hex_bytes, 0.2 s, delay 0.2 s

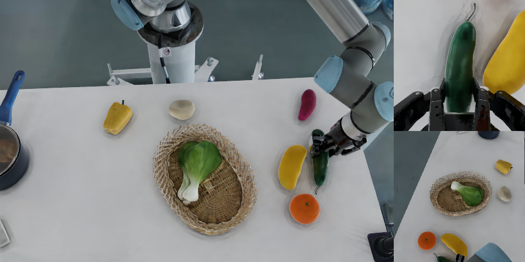R 368 969 448, -20 98 1, -98 -20 3, 43. Camera 995, 2 88 47, 100 -2 0

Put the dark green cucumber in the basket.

8809505F383C8007E9F83
